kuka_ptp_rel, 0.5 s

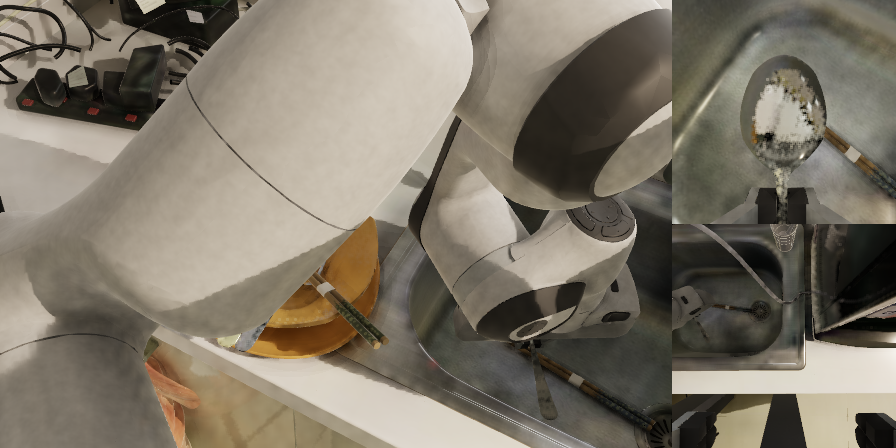R joints -1 -43 -1 -156 0 116 44, 330 -260 354, 5 1 -100, -2 -100 -1, 78. L joints -34 48 11 -126 9 178 -23, 480 60 -77, 13 9 -99, 52 -85 -1, 5. Camera -117 7 733, 59 32 -74, 49 -87 1

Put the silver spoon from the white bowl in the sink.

L: PTP_REL {A1 -0.37, A2 8.26, A3 -0.99, A4 10.79, A5 -1.19, A6 -2.65, A7 -0.82}
L: GRIP(0.0)
